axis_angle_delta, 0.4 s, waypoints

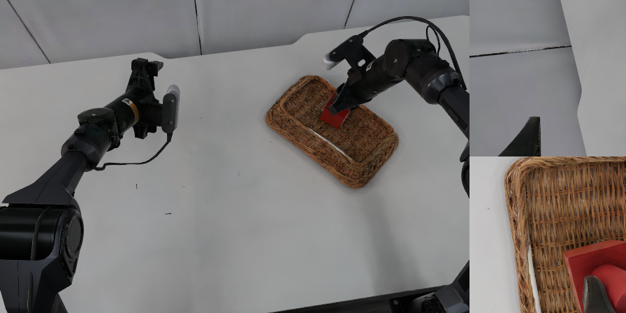R 444 -246 157, 27 19 -94, 52 -85 -2, 28. L 528 144 160, 70 -39 -59, -56 21 -80, 99. Camera 17 61 917, 40 -7 -92, -17 -99 0

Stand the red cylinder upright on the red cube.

right position: 0.1 0.1 -0.3; rotation: -0.13 -0.97 0.19 0.2; gripper: 2.2
left position: 0.0 0.0 0.0; gripper: 9.9
